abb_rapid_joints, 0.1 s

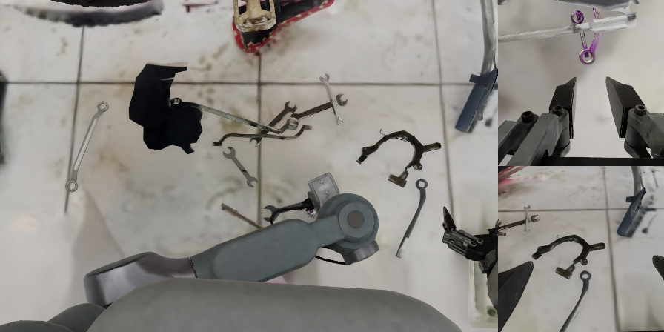R joints -117 61 48 113 30 -7 -11, 309 -378 234, 82 9 -57, 12 -99 1, 101. L joints 46 -92 37 -77 -99 -4 -80, 275 -140 71, 12 -3 -99, 47 -88 8, 26. Camera 103 15 1196, 25 2 -97, 7 -100 0
T_ROB_R: MoveAbsJ [-117.4,61.0,48.4,112.8,29.8,-6.9,-10.7], vmax, fine, tool0;
T_ROB_R: g_MoveTo 101.4;
T_ROB_L: MoveAbsJ [46.3,-91.6,37.3,-77.1,-98.7,-4.1,-80.3], vmax, fine, tool0;
T_ROB_L: g_MoveTo 26.0;

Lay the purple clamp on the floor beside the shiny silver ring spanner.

T_ROB_L: MoveAbsJ [45.7,-91.6,37.7,-75.4,-99.5,-4.5,-78.8], vmax, fine, tool0;
T_ROB_L: g_MoveTo 26.5;
